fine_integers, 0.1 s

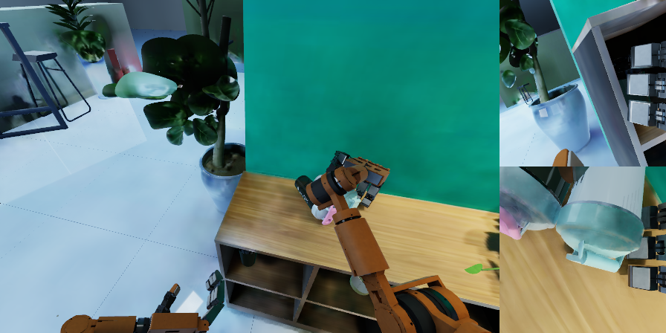R 645 -330 347, -23 47 -85, 19 88 44, 71, tips -131 -44 139, -174 -127 131, -149 -155 129, -125 -180 116. L 398 220 147, 96 26 -2, 25 -90 37, 81, tips -133 51 135, -174 143 126, -149 171 125, -122 196 113. Base. Camera 82 1 935, 77 0 -63, 0 -100 0
64482,-33037,34725,-1845,-27788,-6865,7057,-13149,-4379,13893,-17414,-12667,13112,-14901,-15455,12949,-12459,-18005,11633,39810,21971,14663,20795,6887,21431,8091,-13262,5139,13530,-17419,14314,12616,-14855,17085,12525,-12215,19561,11324,0,0,0

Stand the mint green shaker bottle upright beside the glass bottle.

64465,-33058,34651,-1822,-27761,-6868,5350,-12855,-3957,14245,-16840,-12179,12920,-13915,-14622,12888,-10293,-16081,11667,39813,21961,14660,20783,6886,21466,8008,-13247,5159,13520,-17409,14305,12618,-14811,17045,12541,-12235,19580,11317,-7,1,2
